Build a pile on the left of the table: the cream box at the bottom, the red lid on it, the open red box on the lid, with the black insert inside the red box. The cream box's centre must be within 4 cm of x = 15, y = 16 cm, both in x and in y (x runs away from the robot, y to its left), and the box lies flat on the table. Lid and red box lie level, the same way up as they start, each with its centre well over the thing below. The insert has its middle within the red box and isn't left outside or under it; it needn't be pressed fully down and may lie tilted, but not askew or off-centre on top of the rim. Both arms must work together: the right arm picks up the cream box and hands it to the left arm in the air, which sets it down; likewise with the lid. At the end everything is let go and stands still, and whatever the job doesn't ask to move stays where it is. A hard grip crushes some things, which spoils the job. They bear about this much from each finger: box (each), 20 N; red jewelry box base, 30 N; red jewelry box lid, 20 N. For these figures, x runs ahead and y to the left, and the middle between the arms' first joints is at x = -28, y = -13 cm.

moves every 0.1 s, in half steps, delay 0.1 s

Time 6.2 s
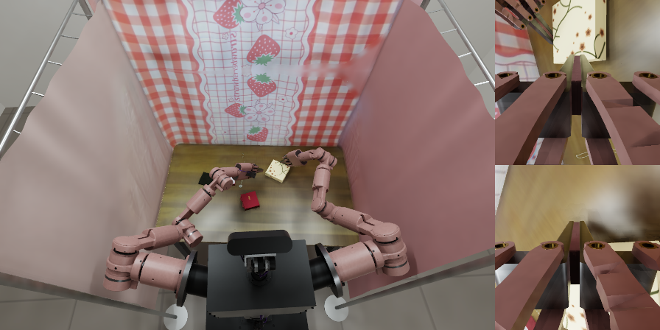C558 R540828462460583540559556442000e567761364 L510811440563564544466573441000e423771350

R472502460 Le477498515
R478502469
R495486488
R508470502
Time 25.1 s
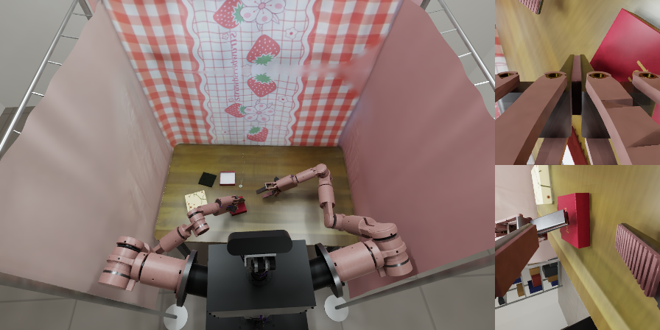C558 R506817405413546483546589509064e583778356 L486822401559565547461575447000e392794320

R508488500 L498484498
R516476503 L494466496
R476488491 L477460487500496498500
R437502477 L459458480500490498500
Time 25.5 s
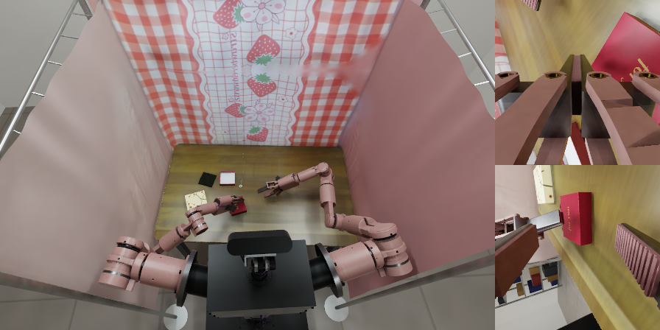C558 R507815406413547483546588509064e583778355 L484818400559565548461575446000e392794319

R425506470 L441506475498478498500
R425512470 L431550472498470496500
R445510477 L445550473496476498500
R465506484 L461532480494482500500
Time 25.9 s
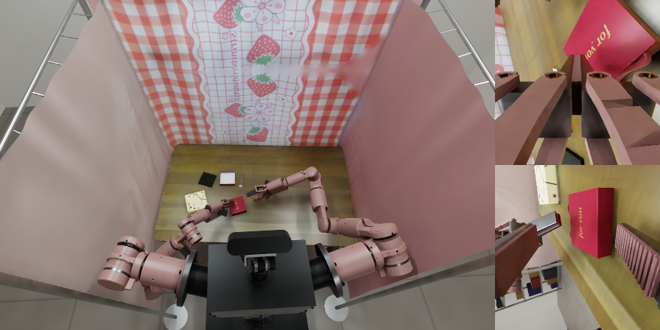C558 R493817400413547484546588509064e576778351 L471821395551565557472575440000e389796306

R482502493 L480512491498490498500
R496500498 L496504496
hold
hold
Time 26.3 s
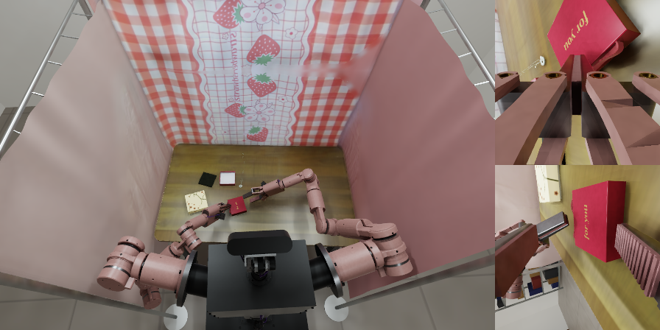C558 R489817399413547483546588509064e574778350 L468823393548564559476575438000e389796299

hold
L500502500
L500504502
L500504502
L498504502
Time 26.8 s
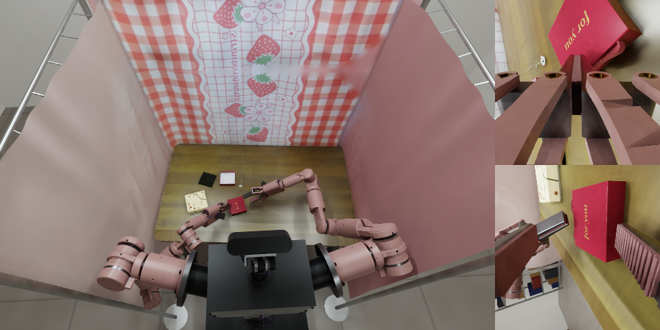C558 R489817399413547483546588509064e574778350 L468823394548564559477575438000e389796298

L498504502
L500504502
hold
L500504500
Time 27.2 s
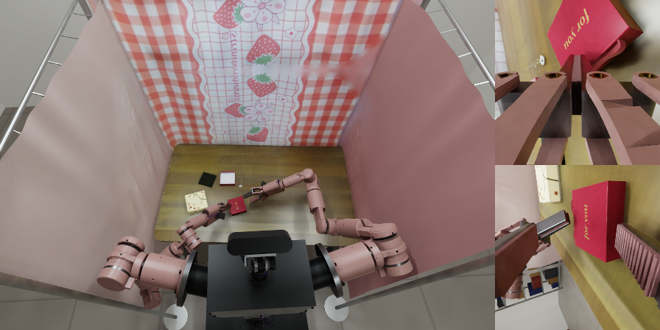C558 R489817399413547483546588509064e574778350 L468824394549564559477575438000e389796298

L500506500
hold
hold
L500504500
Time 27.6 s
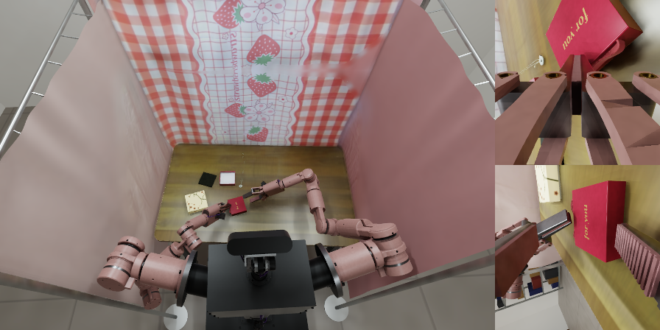C558 R489817399413547483546588509064e574778350 L468824394549564560477575438000e389796298

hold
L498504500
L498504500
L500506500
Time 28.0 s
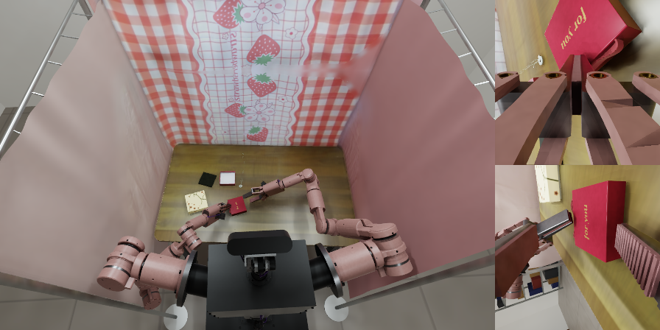C558 R489817399413547483546588509064e574778350 L468825394549564560477575438000e389796298

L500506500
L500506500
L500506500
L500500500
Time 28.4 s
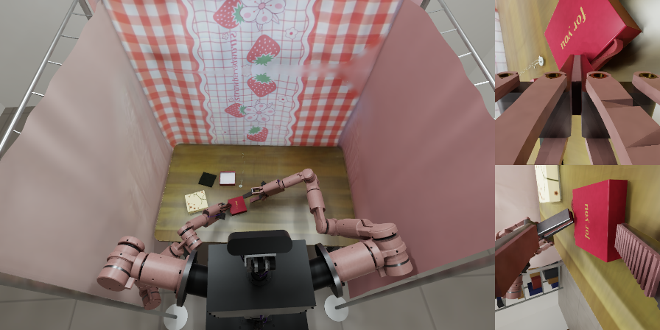C558 R489817399413547483546588509064e574778350 L468825395549563560478576439000e389796298

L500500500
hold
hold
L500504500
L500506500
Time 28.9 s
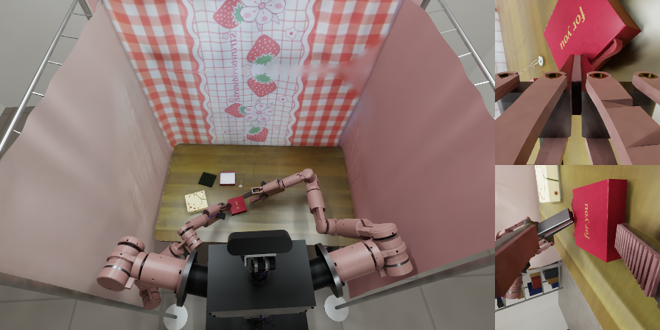C558 R489817399413547483546588509064e574778350 L468825395549563560478576439000e389796298

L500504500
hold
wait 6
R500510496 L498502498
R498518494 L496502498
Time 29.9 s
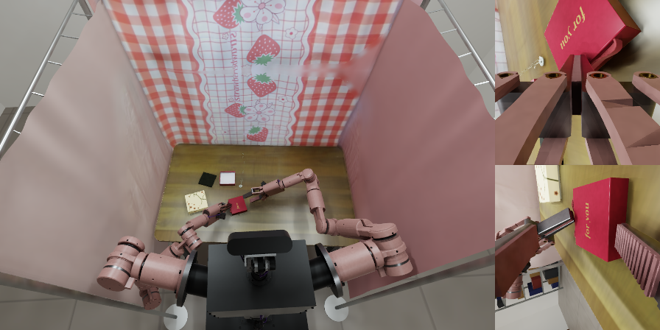C558 R489818399413547483546588509064e574778350 L468825395549563560478576439000e389796298

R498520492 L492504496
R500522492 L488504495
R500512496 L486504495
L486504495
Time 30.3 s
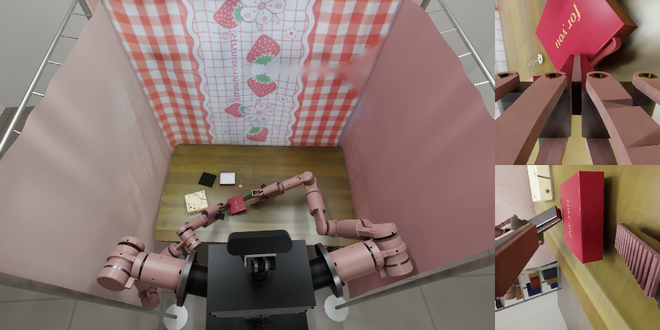C558 R489822398413547483546588509064e574779349 L467825394549563560478576439000e387796297

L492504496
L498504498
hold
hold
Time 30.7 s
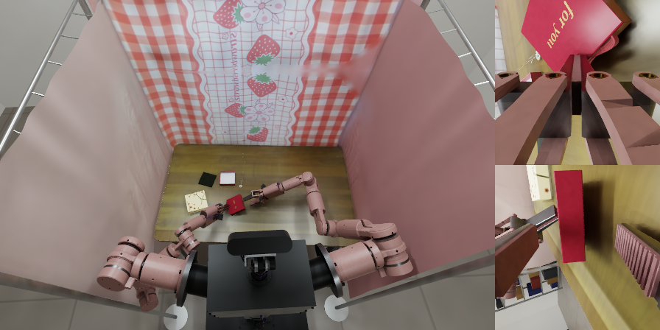C558 R489822398413547483546588509064e574778348 L465826394549563560478576438000e386796296

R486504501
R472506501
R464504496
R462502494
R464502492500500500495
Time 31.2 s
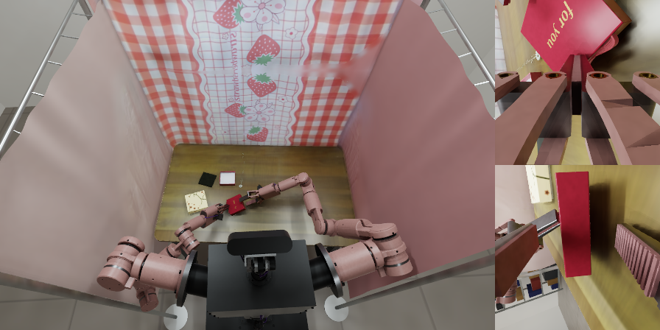C558 R483824397413547484546588508064e572777349 L465826394549563560478576438000e386796296

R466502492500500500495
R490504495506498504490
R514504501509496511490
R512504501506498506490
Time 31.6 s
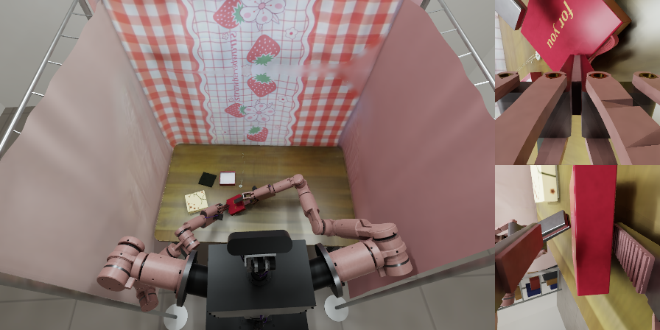C558 R479824396412545484543589512055e569776348 L465826394549563560478576438000e386796296

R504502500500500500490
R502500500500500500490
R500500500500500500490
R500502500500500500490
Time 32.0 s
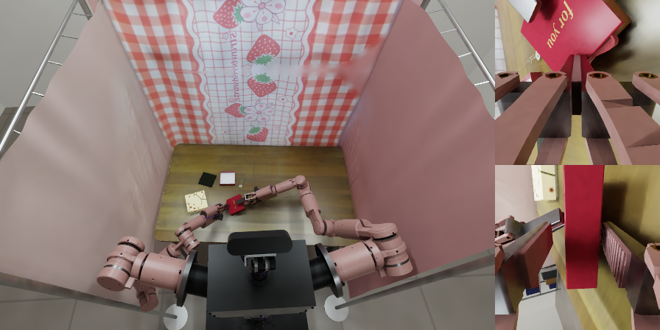C558 R480824396412544484542590514041e571777348 L465826394549563560478576438000e386796296

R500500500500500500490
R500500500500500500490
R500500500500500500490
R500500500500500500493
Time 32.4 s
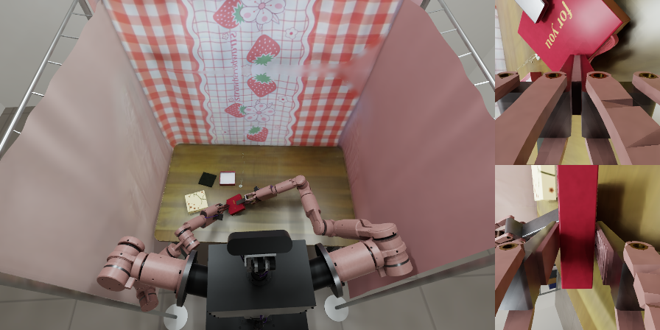C558 R480824396412544484542590514027e571777348 L465826394549563560478576438000e386796296

R500500500500500500495
hold
hold
R500500500500500500506
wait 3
L490488493500500502507
L481476489500500502507
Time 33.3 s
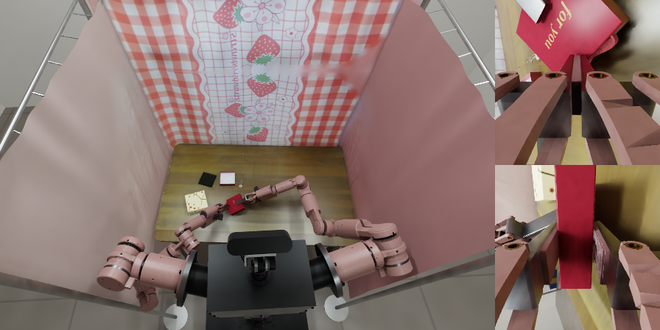C558 R480824396412544484542590513025e571777348 L465826393549564560477575438000e386796296

R500480500 L476448495498498496513
R500460500 L474426503498496492510
R508446538490518497500 L506430546501490484515
R518436575480536495500 L535442588499486476511
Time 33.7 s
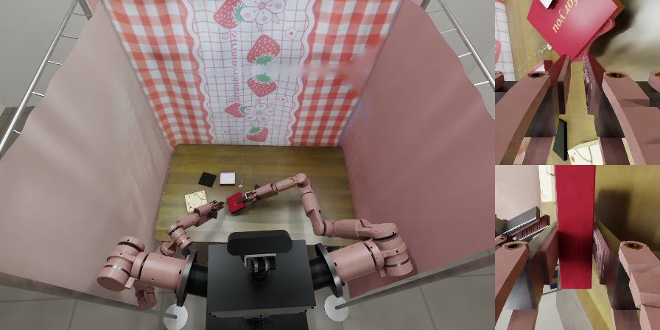C558 R480820397412544484542590514025e570777348 L459817392549564560480574436012e385796297

R525440599474546495500 L545444601499484474516
R528450614468554492500 L545446601499482474511
R530452618468556492500 L545446601499482474515
R528450618470556492500 L543446600499482476511
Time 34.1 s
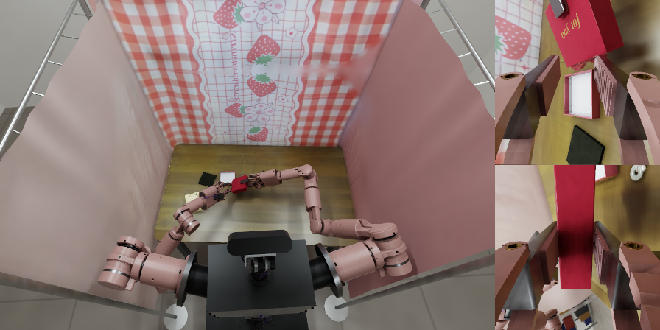C558 R486807420413549508545585473025e567773349 L469804414553554566505575434032e397795313

R526452612472552493500 L541450590499486478514
R525452603474548495500 L538454582499486478509
R518464575480534495500 L525466559499490484508
R511476549488520497500 L518478539498494492500
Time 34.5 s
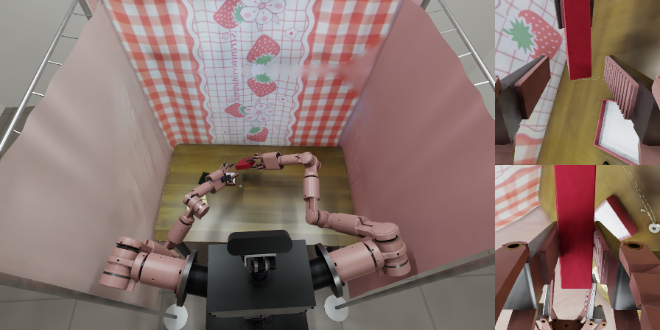C558 R492797443424557529533574441025e562765355 L477794433553546571525572435048e408791324

R505488524494510500500 L507490520
R500496504 L504496504e492500506
Le490502503
hold
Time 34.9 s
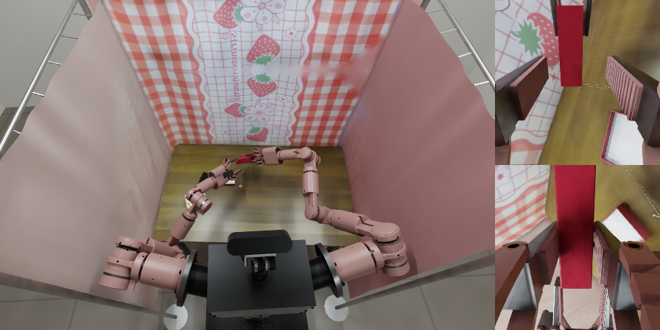C558 R493795448426559532529571436025e561761358 L480792436553545572529570435051e411790327

hold
hold
L506504508
L511508517
L518514529500502500495
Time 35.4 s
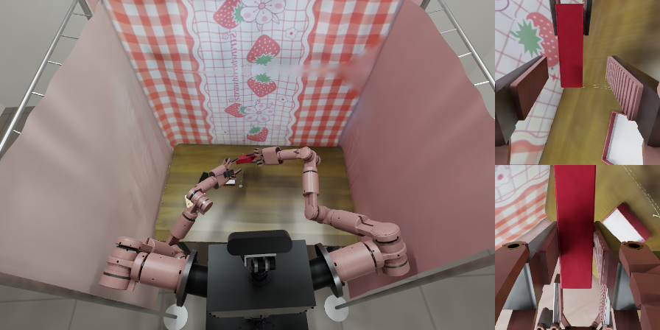C558 R493795448426559532529571436025e561761358 L480793438553545572528571435051e411789328

L524518539500502500495
L518512533500500500490
L515508523500500500490
L507504512500500500490e493494514
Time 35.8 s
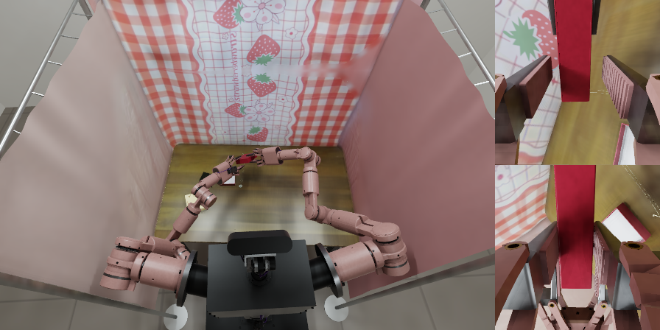C558 R493795448426559532529571436025e561761358 L484796445553545571527571435041e411787333

L502500502500500500490e490498507
L500500500500502500490
L500502500500500500490
L498500500500500500493
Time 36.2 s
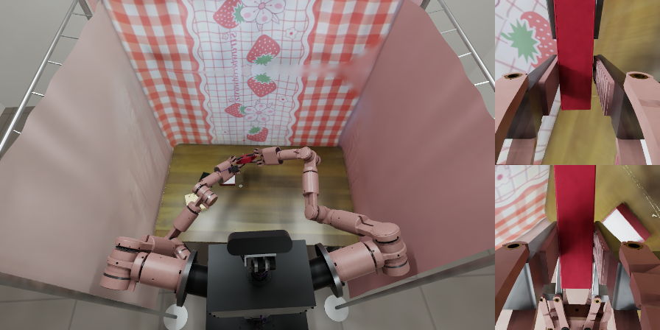C558 R493795448426559532529571435025e561761358 L485796445554545571528570434027e411786335

L500500500500500500495
hold
hold
R502498500500500500522 L500500500500500500506
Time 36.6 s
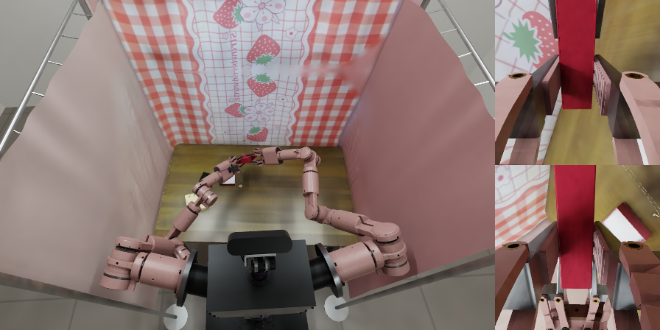C558 R493795448426559532529571435025e561761358 L485796446554545571528570435025e411786335

R504496500500500500522
R512490495500500500515
R523482489
R543468482e516518497 L486500491500498504500
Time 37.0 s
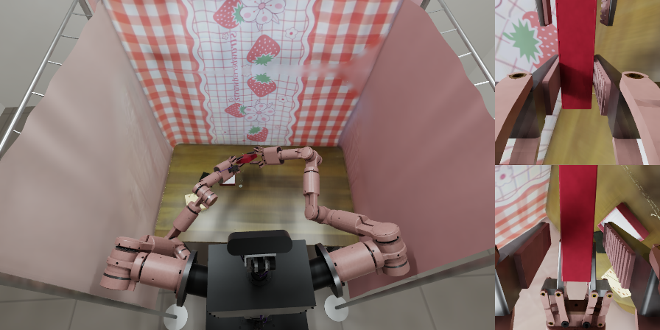C558 R495793447426559532530571436045e561762358 L485796446554545571528570435025e411786334

R561456475e520520499 L471502482502496508500
R571464474500502500513 L448502465503494514500
R572470470500502500513 L428504452503492518500
R555482479500502498515 L415506443503490522500
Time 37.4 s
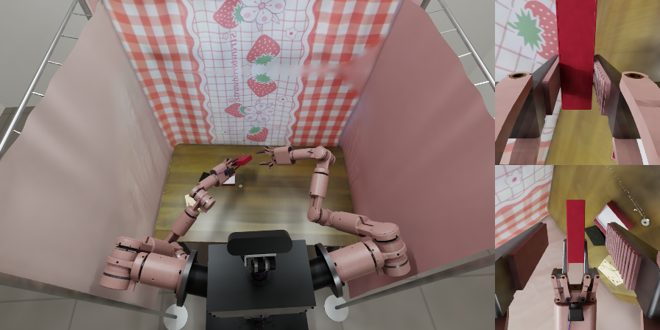C558 R508785441426559532529571436053e564765357 L477795440547547574524574437025e409789329

R537490488500500500508 L405510437503488526500
R518496495500500500505 L407512433503484524500
R504500500 L408518431501480524500
L412526427499476524500
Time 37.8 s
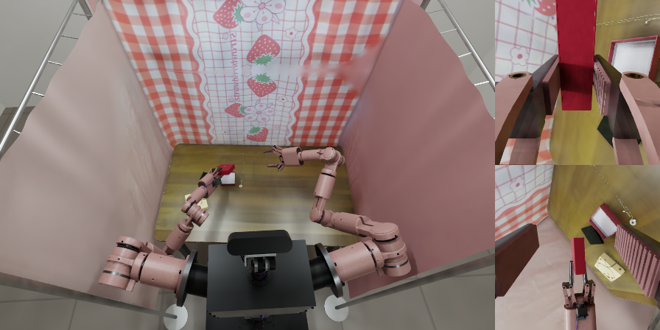C558 R515783438426559532529571436064e567767358 L455797427528553580516580442025e406794317

L416530427501472522500
L416536425499468520500
L418540424497466520500
L426536430499470520500e496498430
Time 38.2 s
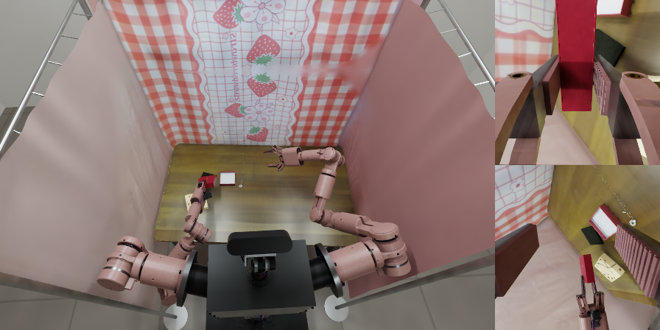C558 R515783438426559532529571436064e567767358 L435803412499555583515583446025e407796299

L433536436499472518500e491496441
L458530460499482512500
L483526481500494506500
L487524487500496504500
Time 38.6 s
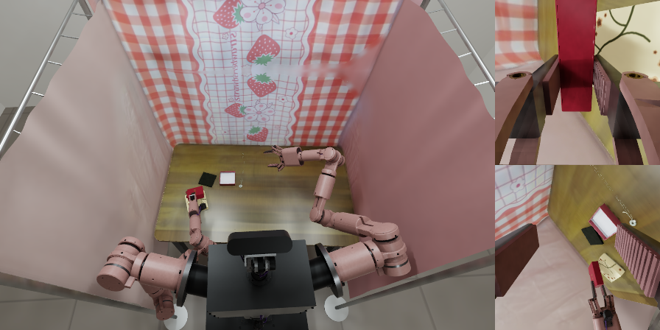C558 R515783438426559532529571436064e567767358 L424810401479555581516584448025e407795288

L485524485498494504500
L492514492
L498504498
hold
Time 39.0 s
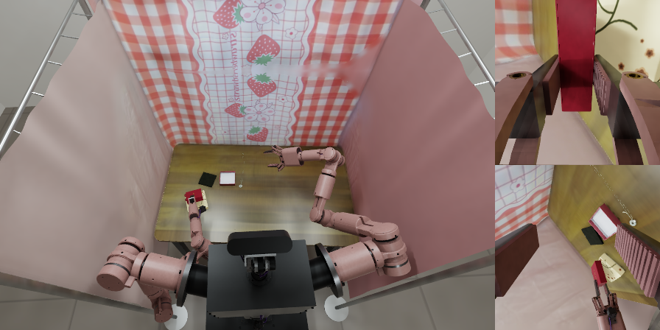C558 R515783438426559532529571436064e567767358 L422814399476555580516584448025e405795286

hold
L500500502500500500514
L500500502500500500508
L500506500500500500513
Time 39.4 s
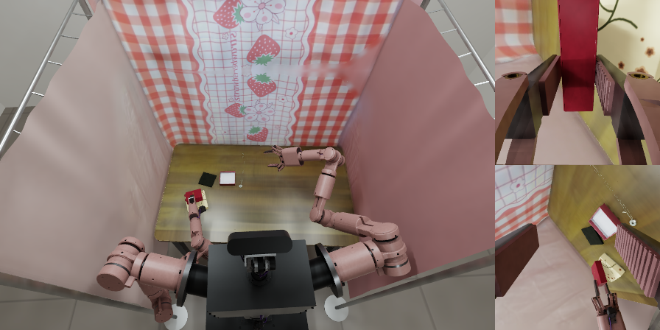C558 R515783438426559532529571436064e567767358 L422814399476555580516584448031e405795286

L502514498500500500508
L500516498500500500511
L500514498500500500507
L502510496
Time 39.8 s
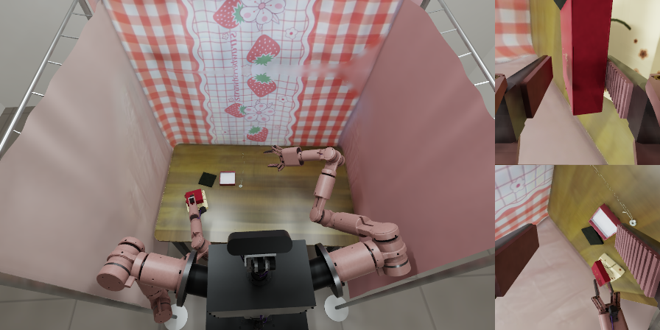C558 R515783438426559532529571436064e567767358 L422816399476554580516584448045e404795285

L502508492
L503506484
L505504478
L507504474e508492468
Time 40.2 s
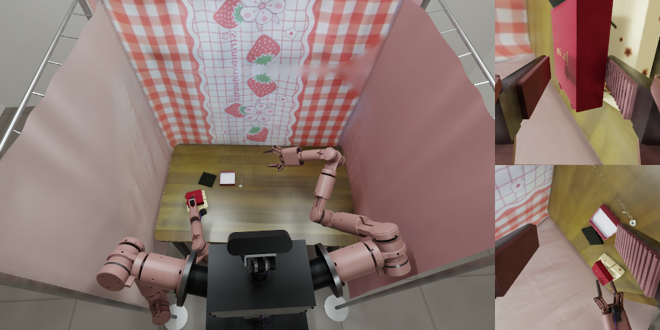C558 R515783438426559532529571436064e567767358 L422818396476554580516584448047e403794283

L509502472e510490464
L507504476
L505502484
L502500492
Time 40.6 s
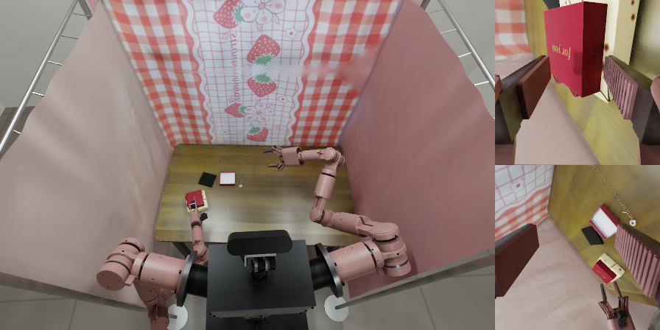C558 R515783438426559532529571436064e567767358 L424818391476554580515584448047e404793278

hold
hold
hold
L500482498492506498500
L502462498482512495500
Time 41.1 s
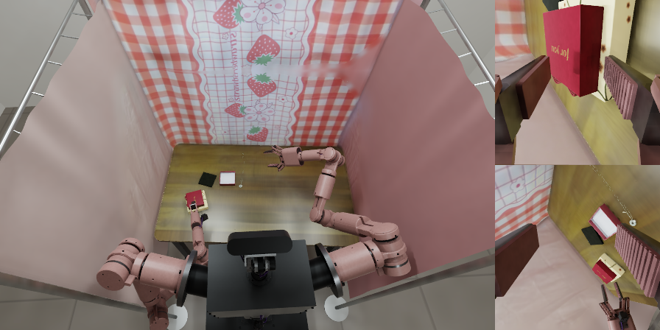C558 R515783438426559532529571436064e567767358 L424818390477555580514583447047e405793279

L523446521480532503500
L542434542479552513500
L564466573501562526500
L585502601522572535500
